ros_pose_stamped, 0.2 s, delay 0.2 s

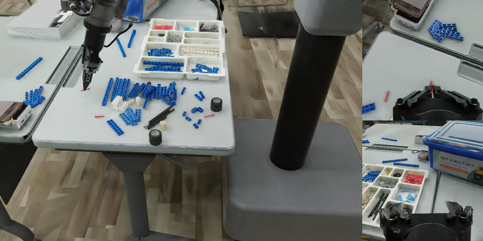R 290 -334 122, 78 19 -60, 23 -97 -1, 88. L 641 172 33, 31 13 -94, 39 -92 0, 3. Camera 326 934 568, 5 -77 -64, -100 -7 0
right_pose: {position: {x: 0.2899, y: -0.3343, z: 0.1218}, orientation: {x: -0.888, y: -0.103, z: -0.444, w: 0.058}}
right_gripper: {position: 0.0878}
left_pose: {position: {x: 0.6411, y: 0.1716, z: 0.0330}, orientation: {x: -0.965, y: -0.198, z: -0.168, w: 0.035}}
left_gripper: {position: 0.0029}

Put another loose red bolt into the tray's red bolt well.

left_pose: {position: {x: 0.6389, y: 0.1609, z: 0.0551}, orientation: {x: -0.965, y: -0.197, z: -0.170, w: 0.032}}
left_gripper: {position: 0.0000}
